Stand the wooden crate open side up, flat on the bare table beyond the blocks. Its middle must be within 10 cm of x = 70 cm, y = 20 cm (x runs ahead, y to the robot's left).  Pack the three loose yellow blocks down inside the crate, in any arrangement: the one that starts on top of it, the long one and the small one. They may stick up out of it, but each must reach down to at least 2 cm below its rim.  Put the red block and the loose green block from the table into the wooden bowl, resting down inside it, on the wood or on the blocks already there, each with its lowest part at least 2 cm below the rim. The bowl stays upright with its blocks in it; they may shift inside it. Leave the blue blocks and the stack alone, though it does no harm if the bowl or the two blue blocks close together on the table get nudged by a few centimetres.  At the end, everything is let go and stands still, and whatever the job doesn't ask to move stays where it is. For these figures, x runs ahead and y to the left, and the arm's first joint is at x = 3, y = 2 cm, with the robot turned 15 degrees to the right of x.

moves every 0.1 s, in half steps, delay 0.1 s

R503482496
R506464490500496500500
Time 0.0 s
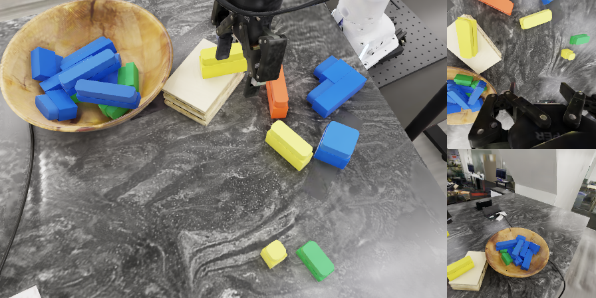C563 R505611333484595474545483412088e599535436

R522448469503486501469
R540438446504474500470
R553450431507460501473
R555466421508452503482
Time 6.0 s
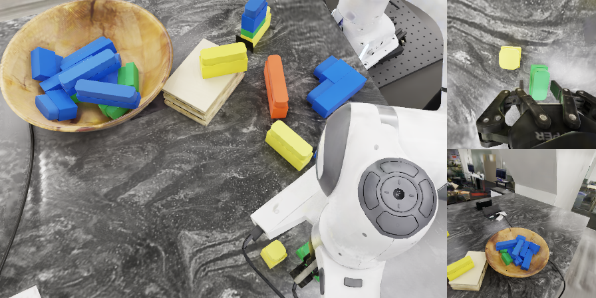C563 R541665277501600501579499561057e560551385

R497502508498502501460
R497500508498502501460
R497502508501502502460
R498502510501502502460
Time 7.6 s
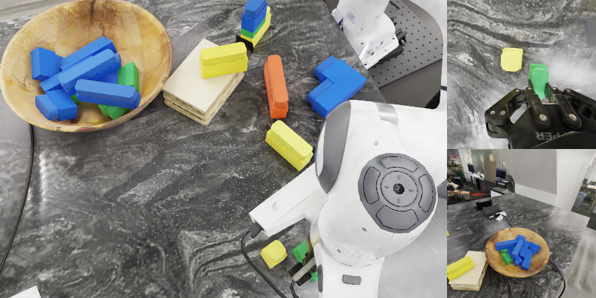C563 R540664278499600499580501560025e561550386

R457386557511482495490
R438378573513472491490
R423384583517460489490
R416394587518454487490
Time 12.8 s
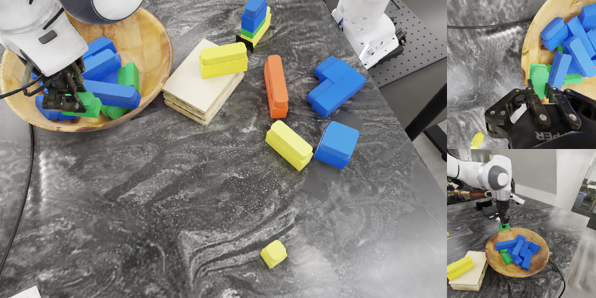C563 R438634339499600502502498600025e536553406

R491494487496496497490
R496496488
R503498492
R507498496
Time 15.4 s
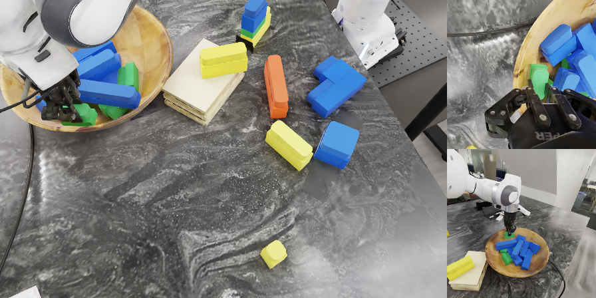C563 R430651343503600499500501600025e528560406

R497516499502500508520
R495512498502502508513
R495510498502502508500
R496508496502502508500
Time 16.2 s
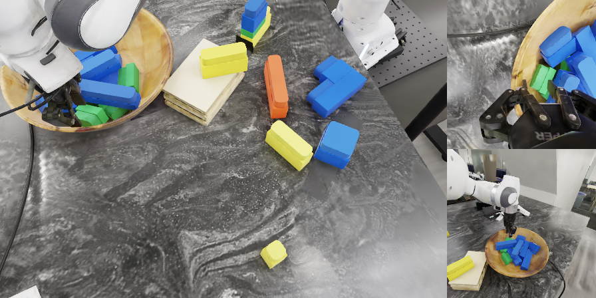C563 R430652344501600501499499600045e528560407

R502506495
R502506495
R502488495
R502468495
R520438504502502504500
R539408512504502507500
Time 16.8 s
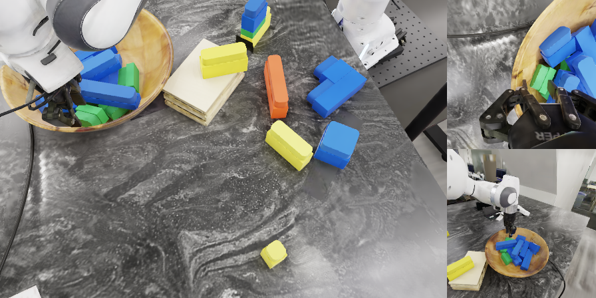C563 R430651344500600500499500600045e529559408

R561402528509500513516
R579408546516500519516
R589422558521500523513
R575446552517500521500
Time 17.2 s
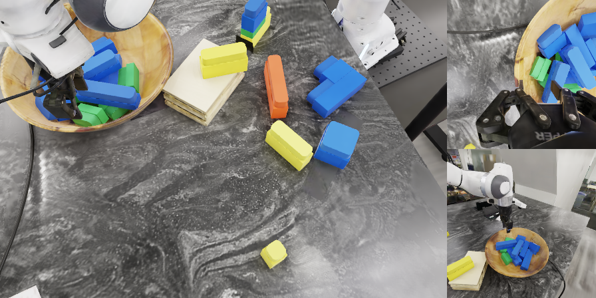C563 R436640344493600503499497600060e537551409

R579456555517500521500
R580458558515498521500
R585456563516498523500
R569460553513498518500
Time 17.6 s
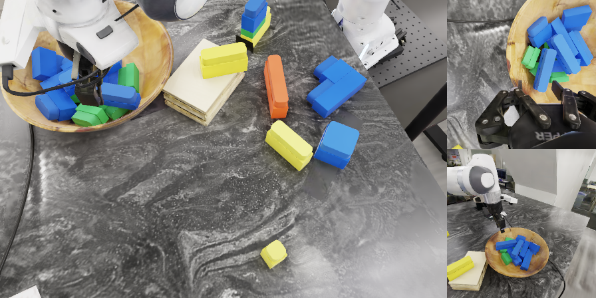C563 R446634348482598510498490599062e550542413

R574458555511498517500
R576458554509496518500
R582456557509494518500
R568460551507496514500
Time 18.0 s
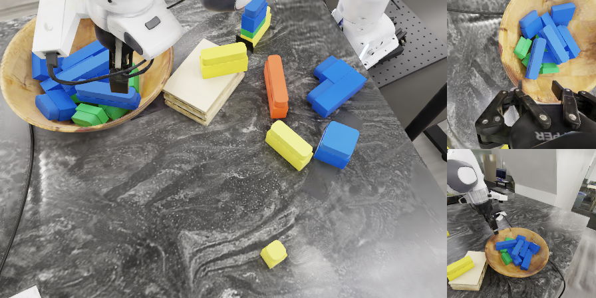C563 R456630353474596514497485599062e564537416

R572460551507494514500
R575460552504494513500
R583462555504492513500
R568464547503492510500
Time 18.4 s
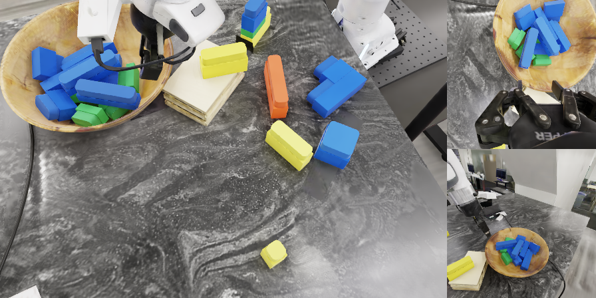C563 R467627358468593515494482598062e577534421

R572466547500490509500
R577468547497488508500
R587470548496484504500
R572472540495486503500
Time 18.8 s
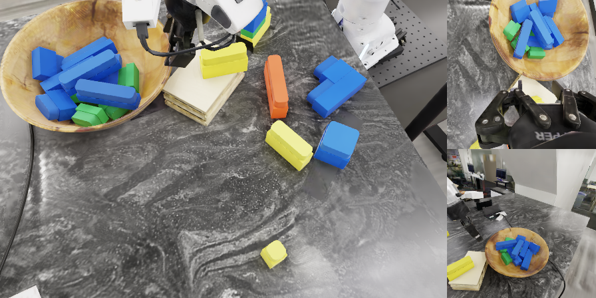C563 R477625363462591515491480598062e591534426

R574474541491484500500
R579478541488482499500
R583484541487482497500
R572484536487484497500
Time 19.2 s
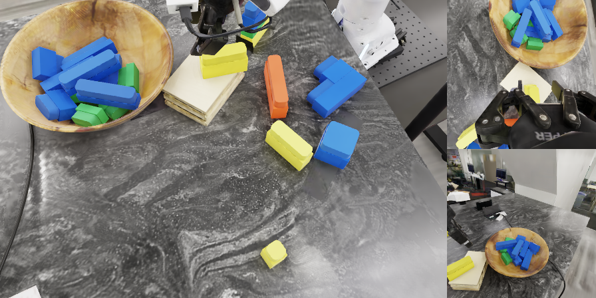C563 R488625368460591511485482597062e604536433

R562492530488486499500
R549500522490488498500e544526570
R541506515491490496500e527520563
R535506512491490496500
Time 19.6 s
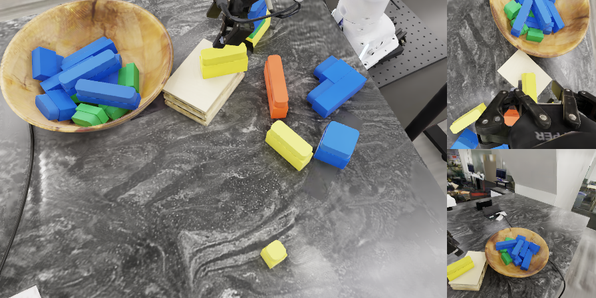C563 R496626373460591506481485597062e614540441

R524502508494492496500
R520498508495492498500
R514496506495492498500
R514494506495492498500e503510541
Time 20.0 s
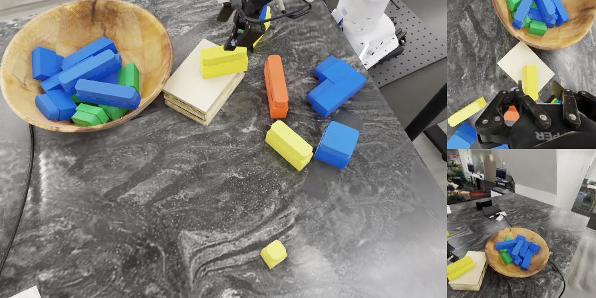C563 R500629374460592504479487597062e616541446

R514492506495494498500e499510543
R513490504495494498500
R508488503495496498500
R504484500
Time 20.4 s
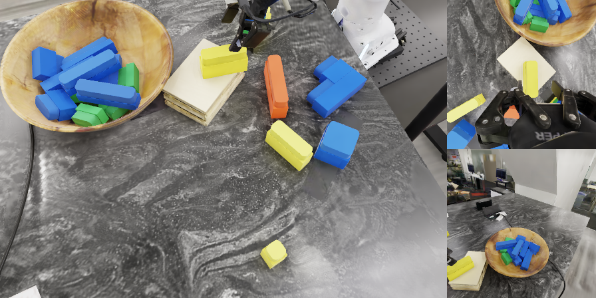C563 R503631375461592502477488597062e617542449

R500482500
R497480499
R496480497
R496482497
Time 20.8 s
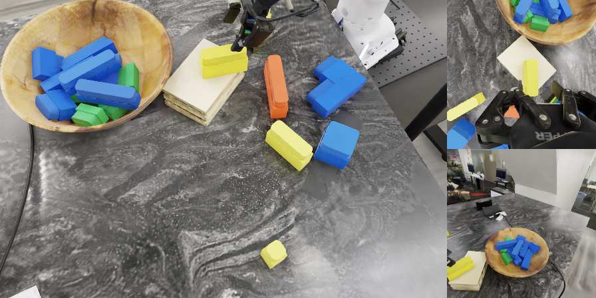C563 R503631375461592501477488597062e617543450

R496482497
R497486499
R497490499
R500494500
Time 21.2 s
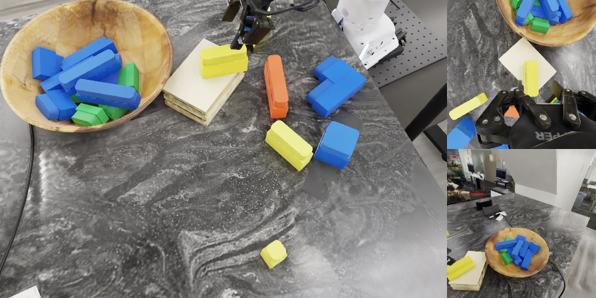C563 R503629375460592499476491597062e617543452

hold
R502500504
R502502504
hold
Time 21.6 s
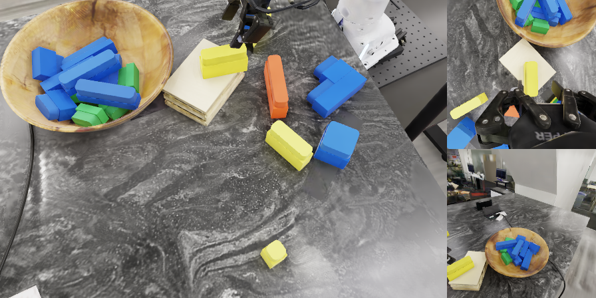C563 R503629375461592500476490597062e617543452

hold
hold
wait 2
R488526495496500488500
R479550490491502478500
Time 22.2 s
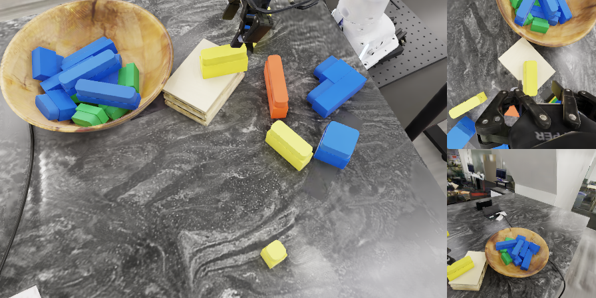C563 R503629375461592500476490596062e616543452

R474566488490500467500
R473574482488500462500
R474578479490498471500e393462473
R478580478492500484500e405470476
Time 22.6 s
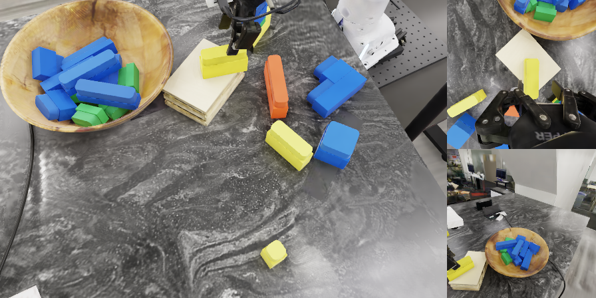C563 R501637377475597498475496597062e607539449

R484570477493500495500
R487556482
R491540487
R496530491496502504500
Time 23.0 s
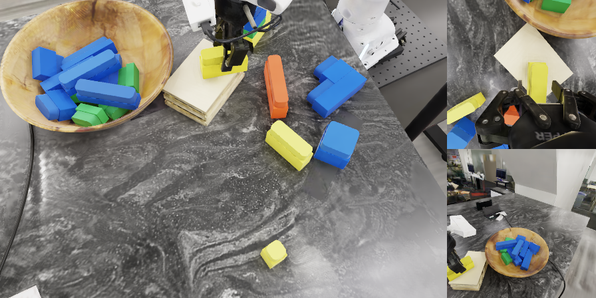C563 R499647375482598497474499596062e596536445

R500518496496502504500e486500512
R504512498496502504500e491502522
R504506498494504505460
R504506496494504505460
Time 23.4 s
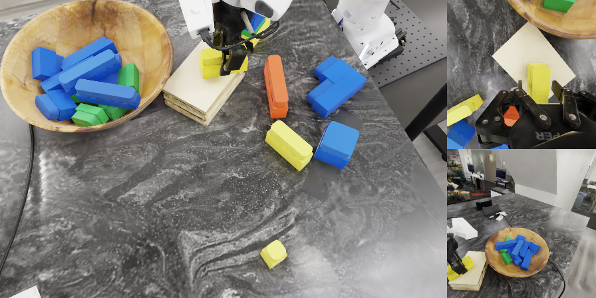C563 R498649375482598497473498596060e594535444

R504504496494504505460
R506504495494504505460
R506502495494506505461
R507502496495504503467
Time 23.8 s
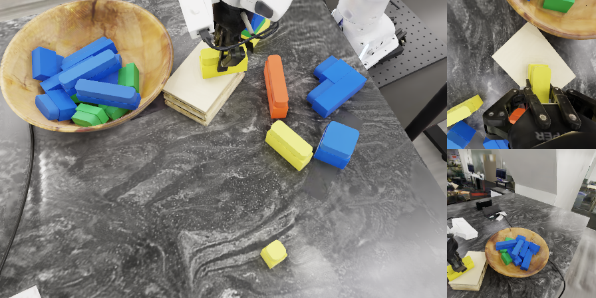C563 R498650375481598497473498596032e593535445

R507504496495502503468
R506504499496502502468
R506504499
R506504499
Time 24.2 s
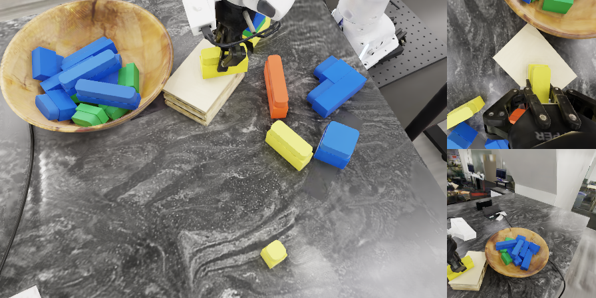C563 R498649374479598495475500597032e594535447

R504504500
R503504501
R501486502
R501468502
R507448479
R512428456
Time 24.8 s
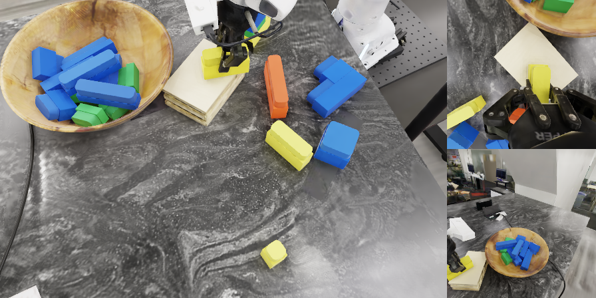C563 R499649374479598494475500597032e595536447

R516428429500510500490
R520438414498516501490
R522452409499522503490
R523468408500526500490
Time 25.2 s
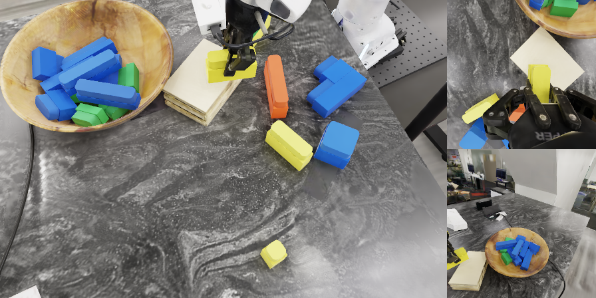C563 R502642365477597493479502598032e595536448

R522480406500528500490e468486445
R522488404502530499490
R521496403501530497490
R520500401504532498490
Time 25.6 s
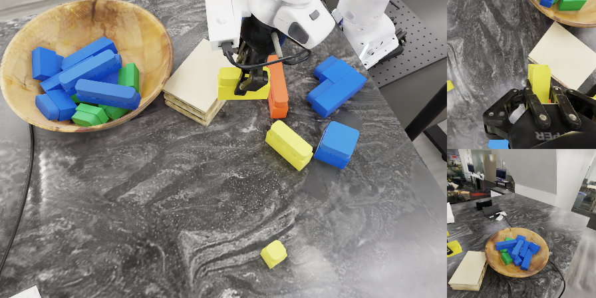C563 R508640352474596494492504600032e594535443

R519502403504530498490
R521508403503532496490
R521512403504532496490
R522514404504532496490
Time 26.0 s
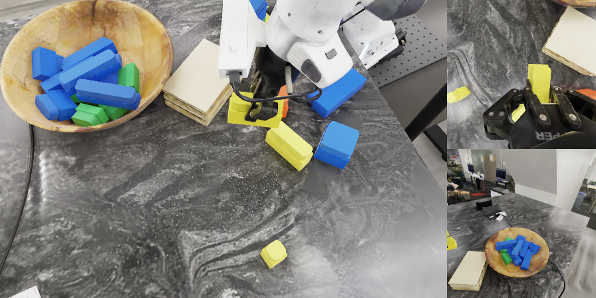C563 R513643339473596496508506600032e589533434

R523518403506532495490
R522522402508532494490
R522524404508530494490
R522530404507530492490
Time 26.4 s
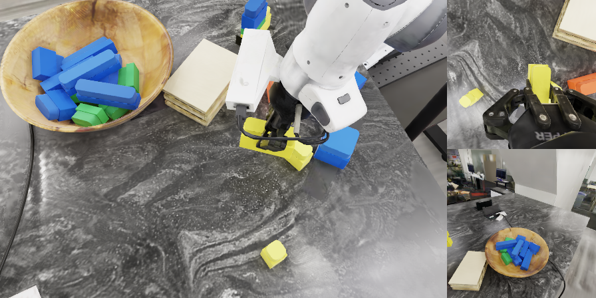C563 R519647327475597500524506597032e583533424

R521534407507530492490
R520534414509526491490
R511526432508520494490
R505526446507512496490
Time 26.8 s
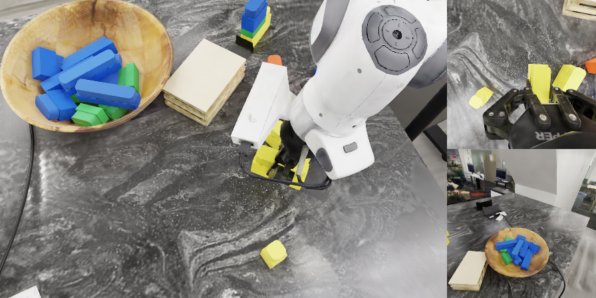C563 R524653316479598505537504593032e577535413

R498526461505508497490
R496524469506504499490
R496520473506504499490
R495516471
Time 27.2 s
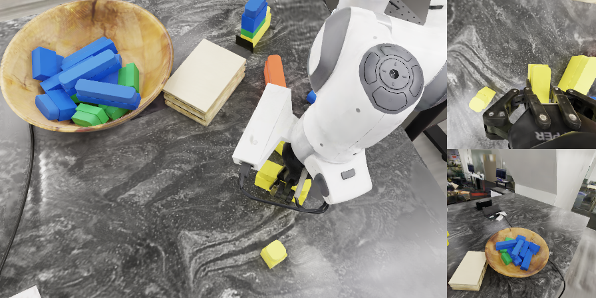C563 R526659312481598507542501591032e573537407

R496512473
R494510474
R494508474
R494508474
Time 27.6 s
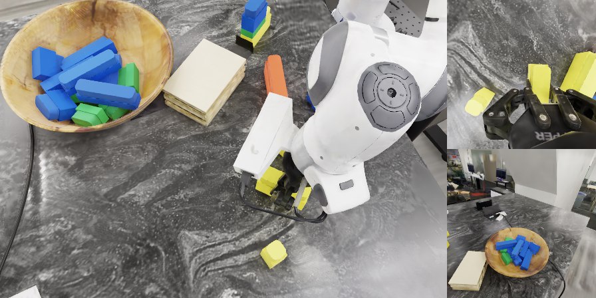C563 R526662311481598509543500590032e571538404

R494506474
R492502475
R492498475
R490494476
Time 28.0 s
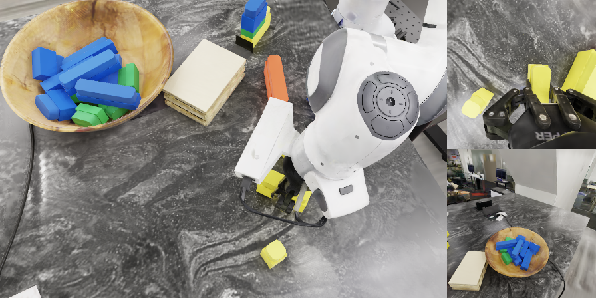C563 R527664311481598510543499590032e570539402

R490492476
R490492476
R490492476
R490494480
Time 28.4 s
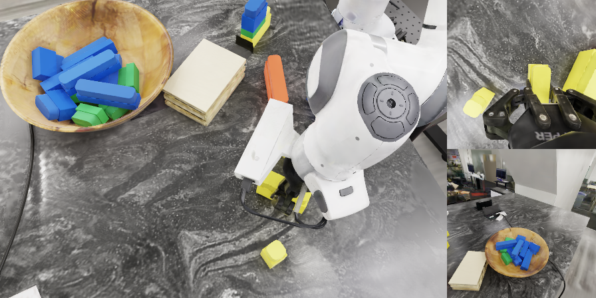C563 R527663309481598509543500590032e570539402

R492496488
R495498498
R496500504
R499498507
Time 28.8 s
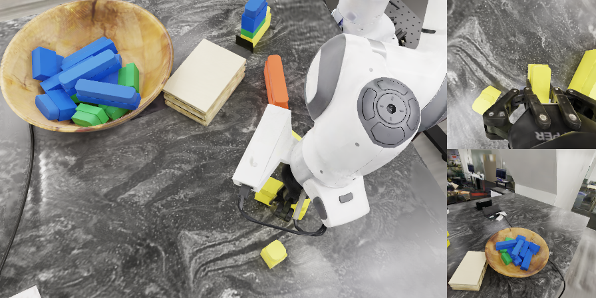C563 R526663307481598508542501591032e569540401

R500498509
R501496506
R501496506
R502496504
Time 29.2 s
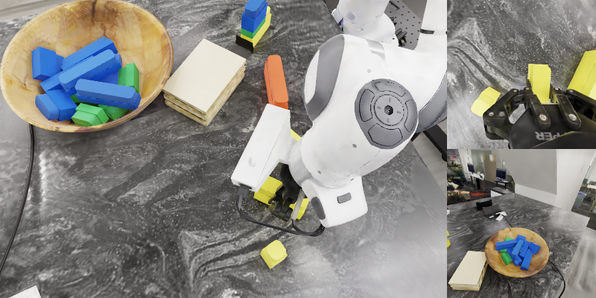C563 R526663308481598509543500590032e569540401

R501498502
R501498502
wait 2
R499498503500500500525
R501498502500500500525
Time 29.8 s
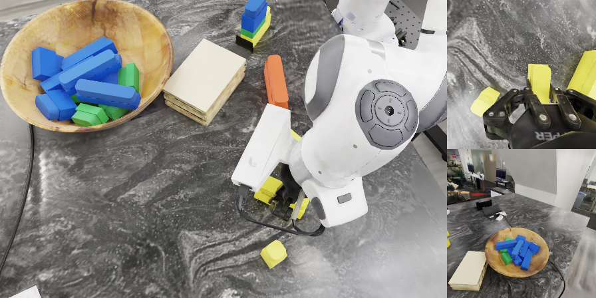C563 R526663308481598510543499590032e569540401

R501498502500500500525
R501498502500500500518
R501498502500500500509
hold
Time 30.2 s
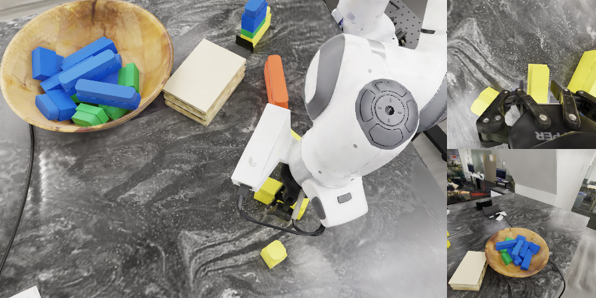C563 R526663308481598510543499590057e569540401

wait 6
R503482501
R503464501
R504432500
R509406500497500499500
R514392520495514494500
